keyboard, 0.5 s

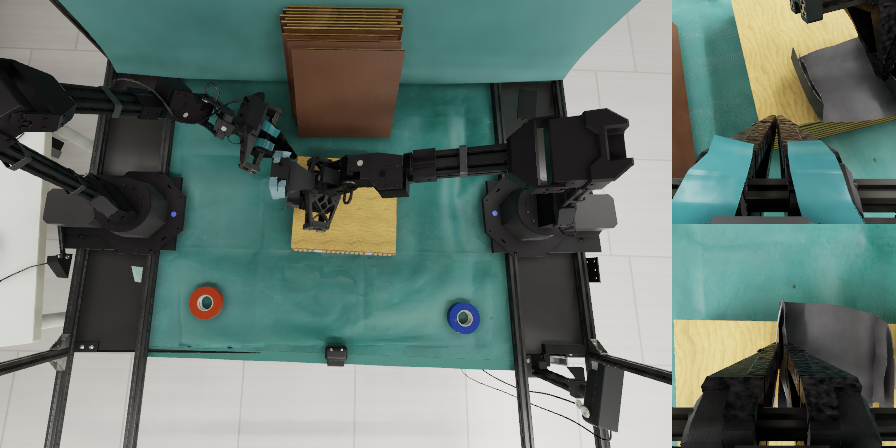R -57 706 170, -46 89 -5, 4 8 100, 3. L -86 700 283, 83 49 -28, -31 -2 -95, 0. Camera 794, 2 98 17, 100 -2 0

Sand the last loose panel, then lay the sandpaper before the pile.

R> x3 L> d17 f14 s3 e3 j1
